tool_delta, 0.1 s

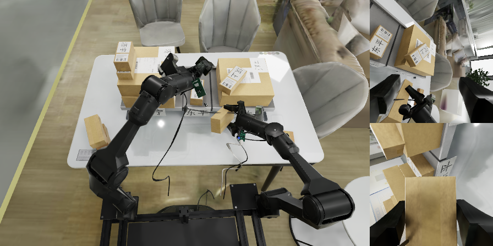R 173 723 451, -58 49 65, 10 84 -54, 62. L 51 518 480, 59 48 65, 59 -81 6, 83. Camera 954, -1 87 50, 100 1 0

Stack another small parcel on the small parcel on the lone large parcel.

R480473489512494513489 L470483494508487483501
